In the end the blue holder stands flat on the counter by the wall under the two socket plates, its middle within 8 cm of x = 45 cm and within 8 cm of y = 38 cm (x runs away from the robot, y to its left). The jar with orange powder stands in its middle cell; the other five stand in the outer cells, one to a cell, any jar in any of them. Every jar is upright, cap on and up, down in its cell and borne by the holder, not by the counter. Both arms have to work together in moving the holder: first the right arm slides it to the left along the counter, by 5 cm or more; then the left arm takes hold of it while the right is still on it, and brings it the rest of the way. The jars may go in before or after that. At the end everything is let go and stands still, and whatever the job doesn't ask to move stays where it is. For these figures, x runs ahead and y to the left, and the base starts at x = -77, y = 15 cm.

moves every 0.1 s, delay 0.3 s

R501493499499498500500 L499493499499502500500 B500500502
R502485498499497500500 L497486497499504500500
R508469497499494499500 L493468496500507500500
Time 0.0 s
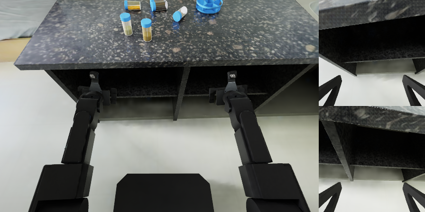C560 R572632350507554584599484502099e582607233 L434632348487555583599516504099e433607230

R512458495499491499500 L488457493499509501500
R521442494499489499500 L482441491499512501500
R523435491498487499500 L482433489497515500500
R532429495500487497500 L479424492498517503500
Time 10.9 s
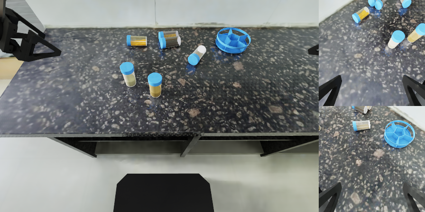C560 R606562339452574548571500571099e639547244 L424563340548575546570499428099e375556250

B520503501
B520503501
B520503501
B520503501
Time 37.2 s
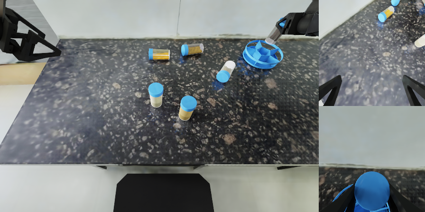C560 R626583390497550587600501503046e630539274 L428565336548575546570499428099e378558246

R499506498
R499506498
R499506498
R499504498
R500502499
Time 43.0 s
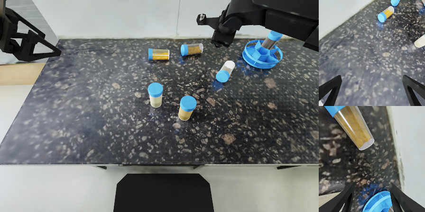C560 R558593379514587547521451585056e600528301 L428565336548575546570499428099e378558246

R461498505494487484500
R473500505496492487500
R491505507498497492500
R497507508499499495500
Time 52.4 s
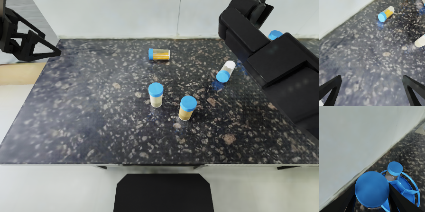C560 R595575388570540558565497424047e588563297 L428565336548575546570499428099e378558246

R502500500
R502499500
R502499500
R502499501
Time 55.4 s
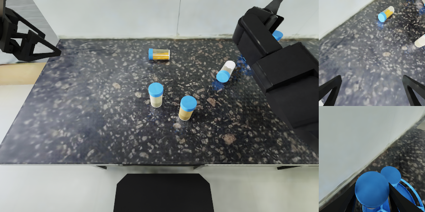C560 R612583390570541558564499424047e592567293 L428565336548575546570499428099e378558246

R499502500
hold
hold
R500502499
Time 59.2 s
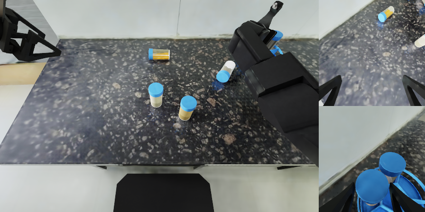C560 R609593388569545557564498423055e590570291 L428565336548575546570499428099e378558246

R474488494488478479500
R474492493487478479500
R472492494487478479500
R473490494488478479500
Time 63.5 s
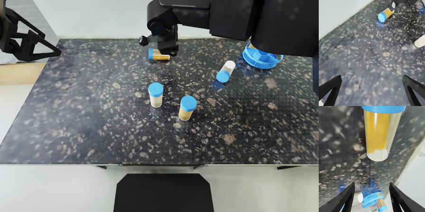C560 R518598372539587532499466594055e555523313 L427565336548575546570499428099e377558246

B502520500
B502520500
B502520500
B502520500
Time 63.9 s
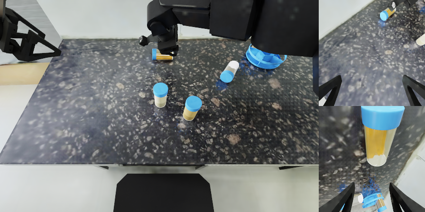C560 R515595371538587532498466594055e553521313 L425562334547575547571499429099e377555243

B503520500
B503520500
B503520500
B503520500
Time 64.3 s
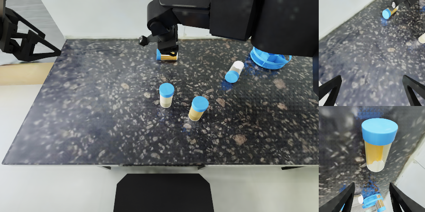C561 R515597371538587532498466594055e553523313 L425565334548575547570499429099e377557244

B502520500
B502520500
B502520500
B503520500
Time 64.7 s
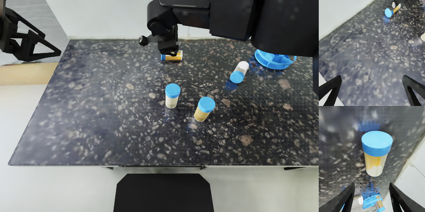C560 R515598368538587532498466594055e553524310 L425566331547575547571499429099e377558241

B503520500
B503520500
B503520500
B502520500
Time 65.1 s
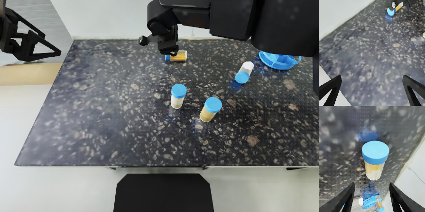C560 R514595374538587532499466594055e552521315 L424563337548575546570499429099e375555247

B502515500
B501510500
B501506500
hold
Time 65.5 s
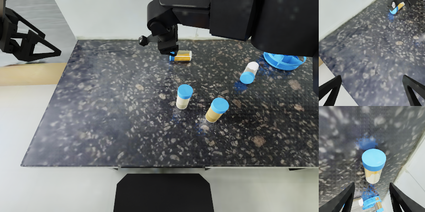C561 R516596369539587532499466594055e554522310 L425563333548575546570499428099e377556243

hold
hold
hold
R501502501500500500506
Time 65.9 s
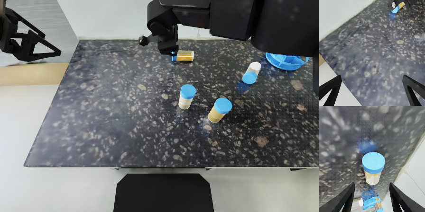C560 R515597374538587532498466594055e554523316 L426565337547575547571499429099e378557246

R502504503500501500507
R503510505
R503515506
R501514504e486502499
R500516500e487503499
R500511500
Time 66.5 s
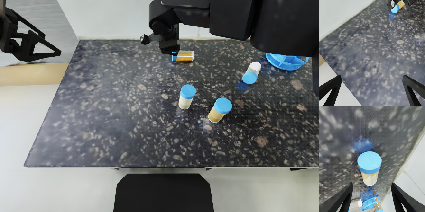C560 R517598377538586534499464593062e553523316 L426565337547575547571499429099e378557246

R498508501
R498507499
R497508497
R497508497
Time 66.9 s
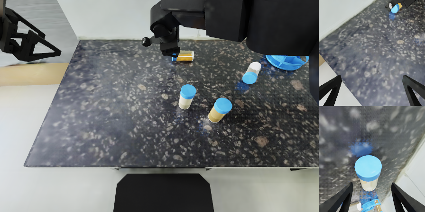C560 R518601378539586533499464593062e550524315 L426565337547575547571499429099e378557246

R497507497
R497506497
R497505496
R497505496
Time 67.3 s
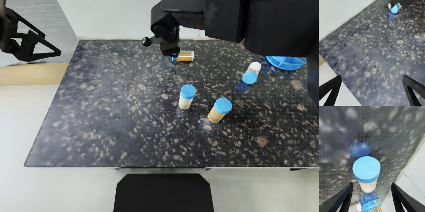C560 R518602379539586533499464593062e549524315 L426565337547575547571499429099e378557246

R496506496
R497506496
R496506496
R496506496
R497505496
R497506496
R497506496
R497505496
R496508495
R495511494
R495518493497499500500
R494523494497499501500
R496522497
R499518499
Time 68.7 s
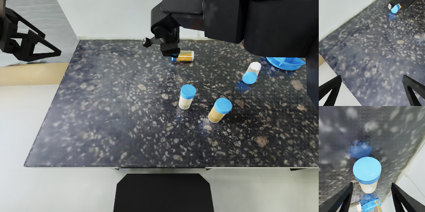C560 R518604378538586533499465594062e548525315 L426565337547575547571499429099e378557246

R500513500
R499510500
R498509498
R497509497
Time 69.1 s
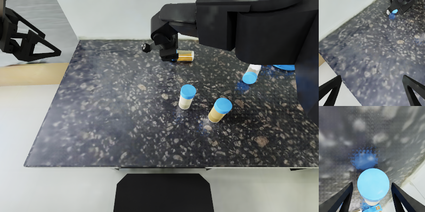C560 R517609379538587532499466594062e545528314 L426565337547575547571499429099e378557246

R497507497
R497506496
R497505496
R497506496
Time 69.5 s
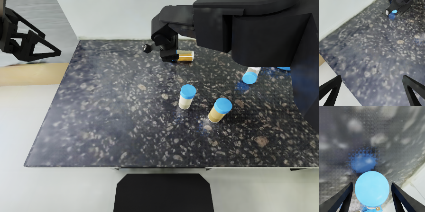C560 R518611379538587532499466594062e544529314 L426565337547575547571499429099e378557246

R497505496
R497505496
R497506496
R497506496
R497505496
R497505496
R497505496
R497506496
R497505496
R497505497
R497503498
R497503497
R498503497
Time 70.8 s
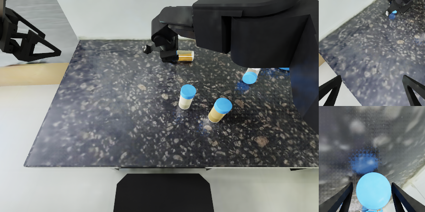C560 R518611379538587532499466594062e543530314 L426565337547575547571499429099e378557246

R497504497
R498503498
R498503497
R498503497
R498504497
R498503498
R498504497
R498503497499499500460
R498503497499499500460
R498504497499500500460
R498503498499500500460
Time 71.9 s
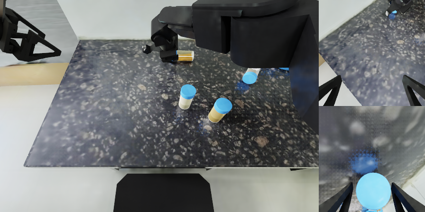C560 R517611379538587532499466594047e543530314 L426565337547575547571499429099e378557246

R497504497499500500460
R497504497499500500460
R498504497
R498504497
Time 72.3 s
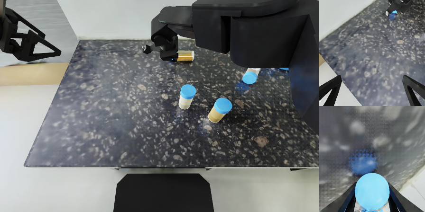C560 R517611379538587532499466594047e543530314 L426565337547575547571499429099e378557246

R498504497
R498504497
R498500497
R498496497
R500484498
R502476498500500502490
R524471501506506510490
R546473501511512516490
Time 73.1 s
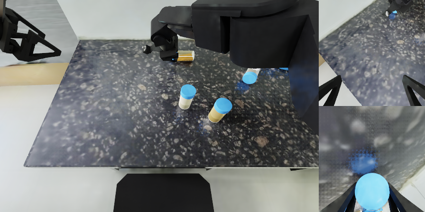C560 R517611377540587531498468595047e547528314 L426565337547575547571499429099e377557246

R563481493510512518490
R559484489511511519490
R551481488512510520490
R550481488513511521490e581510467
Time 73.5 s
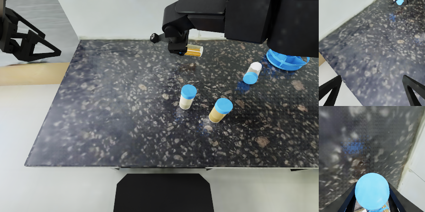C560 R533601379531587538519455587047e570524313 L426565337547575547571499429099e378557246

R554482489513512521490e575514461
R557487487512513521490
R559485490513514519490
R558480492514514519490
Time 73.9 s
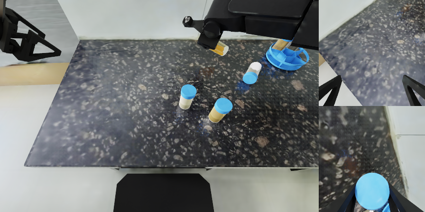C560 R555592378513584553547448571047e602524303 L426565337547575547571499429099e378557246

R559480492513514520490
R561482491512514520490
R563481492513515519490e536511451
R564481493514516518490e530511453
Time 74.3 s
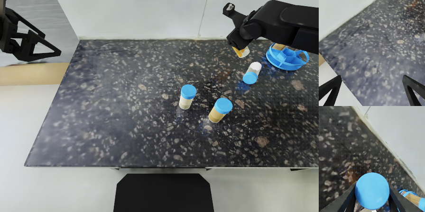C560 R578586376503574567573453549047e623528286 L426565337547575547571499429099e378557246

R564482492514516520490
R565479493514515518490
R569477494514516517490
R570480494513517518490
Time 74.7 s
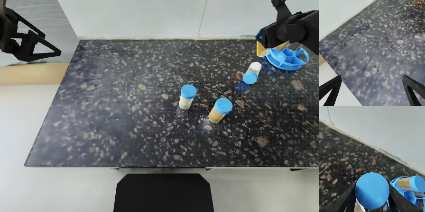C560 R601580374497560580592471525047e636531269 L426565337547575547571499429099e378557246

R565486494511515514490
R557489495509513511490
R536500496505508507490e503507488
R523509497503505503490e501510493
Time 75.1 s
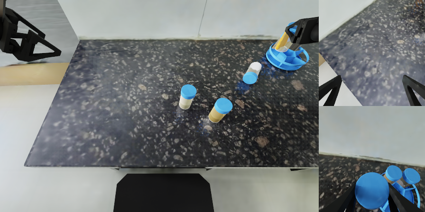C560 R623573372500543590600493503047e641531258 L426565337547575547571499429099e378557246

R512512498501503502490
R505510500
R500505502
R498508501
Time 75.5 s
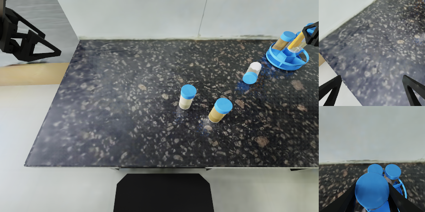C560 R633576371505539592600499495047e642533255 L426565337547575547571499429099e378557246

R499505501
R500503501
hold
hold
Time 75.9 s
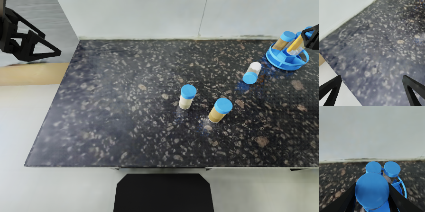C560 R633577371505539592600500495047e642533255 L426565337547575547571499429099e378557246

hold
hold
hold
R501498500
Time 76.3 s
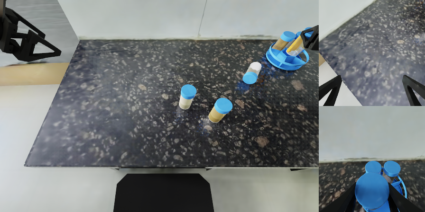C560 R633578371505539592600500495047e642534255 L426565337547575547571499429099e378557246

R500498500
hold
hold
R503499503
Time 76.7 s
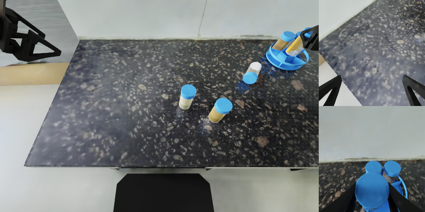C560 R633578371505539592600500495047e642534255 L426565337547575547571499429099e378557246

R505500506
R512501513
R516502517
R521502519
R522504518
R516510510
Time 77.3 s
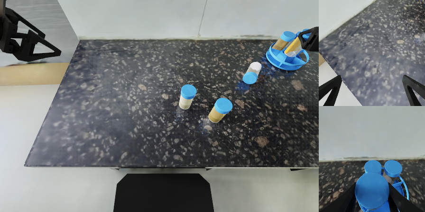C560 R635580375503539592600501496047e641536258 L426565337547575547571499429099e378557246

R509511504
R502510500
R500510500
R499509500
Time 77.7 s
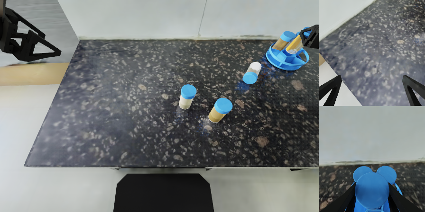C560 R641582380505538592600501494047e638538262 L426565337547575547571499429099e378557246

R499510499
R500508498
R499506498
R499505499
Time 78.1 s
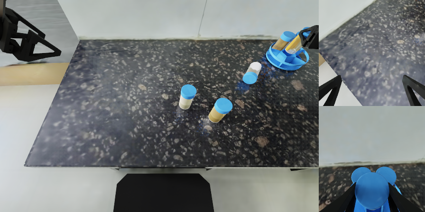C560 R641583380505537593600501494047e638538263 L426565337547575547571499429099e378557246

R499505499
R499505499
R498505499
R498504499
R499503499
R499502499
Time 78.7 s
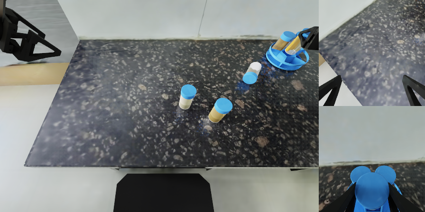C560 R641584380505538592600501494047e638539263 L426565337547575547571499429099e378557246

R500502499
R499502499
R499502499
R499502499
R499502499
R499502499
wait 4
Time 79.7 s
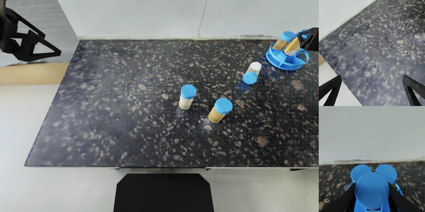C560 R641585380505538592600501494047e638539263 L426565337547575547571499429099e378557246

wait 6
R501496500
R501492500
R503488501
R503485500
R505491500
R505497500
R506501500
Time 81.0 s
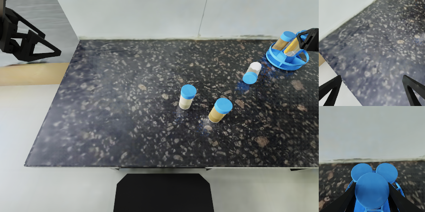C560 R640585380505540591600501495047e638539263 L426565337547575547571499429099e378557246

R504504500
R505503500
R502503500
R500503500
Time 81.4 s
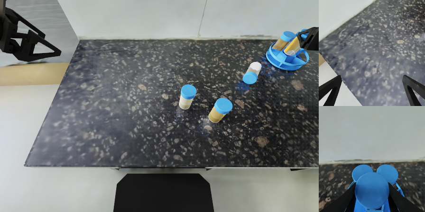C560 R641584380505539592600500495047e638538263 L426565337547575547571499429099e378557246

R499503500
R499502501
hold
hold
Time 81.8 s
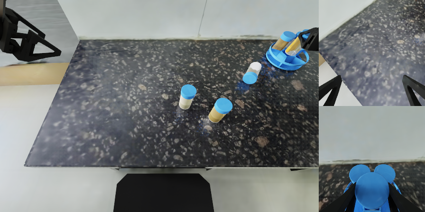C560 R642585380505538592600500494047e638538263 L426565337547575547571499429099e378557246

R498502501
R498501501
hold
hold
hold
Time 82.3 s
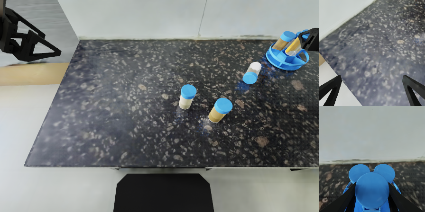C560 R642585380505538592600500494047e638539263 L426565337547575547571499429099e378557246

R500497500
R500493500
R500488500
R502483500
R502491500
R505496500
